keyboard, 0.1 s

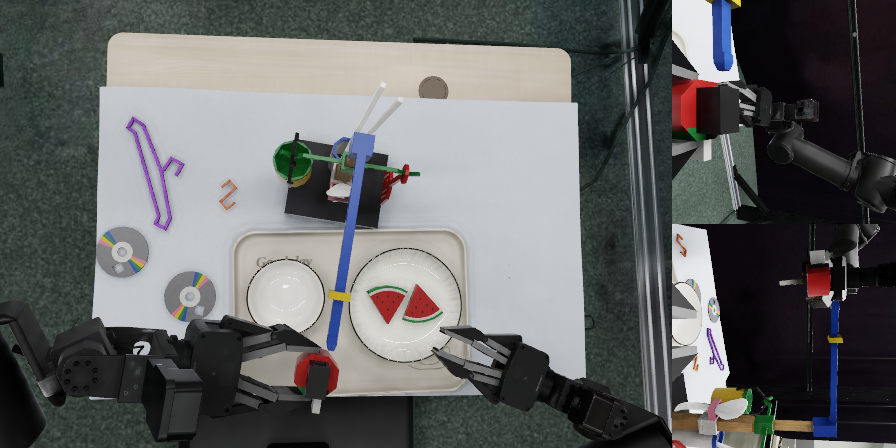R 201 685 -117, -92 0 39, 39 0 92, 21. L 9 569 -121, 93 35 -14, -16 5 -99, 44. Camera 867, 8 100 6, 100 -8 0

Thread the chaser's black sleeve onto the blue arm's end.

L> d1 x44
